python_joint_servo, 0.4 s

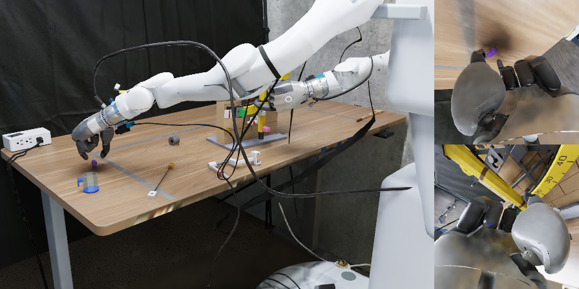R joints -22 -49 -86 -139 -141 22 44, 424 54 170, 99 -15 8, -15 -99 0, 19, tips -78 -148 222, -76 -176 223, -38 -138 130, -17 -140 127, 0 -149 119. L joints 25 42 28 -58 26 30 -12, 657 551 33, 11 -9 -99, 53 85 -2, 35, tips -57 148 219, -57 194 221, -22 149 125, -2 151 121, 15 158 110. Camera -520 1135 496, 69 -64 -32, -68 -73 0
right.servo_j([-0.383, -0.847, -1.506, -2.422, -2.463, 0.381, 0.766])
right.gripper.move(0.019)
right.move_thumb(-0.078, -0.148, 0.222)
right.move_index(-0.076, -0.176, 0.223)
right.move_middle(-0.038, -0.138, 0.130)
right.move_ring(-0.017, -0.140, 0.127)
right.move_little(0.000, -0.149, 0.119)
left.servo_j([0.429, 0.726, 0.491, -1.016, 0.460, 0.529, -0.203])
left.gripper.move(0.035)
left.move_thumb(-0.057, 0.148, 0.219)
left.move_index(-0.057, 0.194, 0.221)
left.move_middle(-0.022, 0.149, 0.125)
left.move_ring(-0.002, 0.151, 0.121)
left.move_little(0.015, 0.158, 0.110)

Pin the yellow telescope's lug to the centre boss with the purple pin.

right.gripper.move(0.000)
right.move_thumb(-0.079, -0.148, 0.222)
left.servo_j([0.418, 0.698, 0.495, -0.945, 0.458, 0.489, -0.166])
left.gripper.move(0.034)
left.move_thumb(-0.058, 0.147, 0.220)
left.move_index(-0.057, 0.193, 0.220)
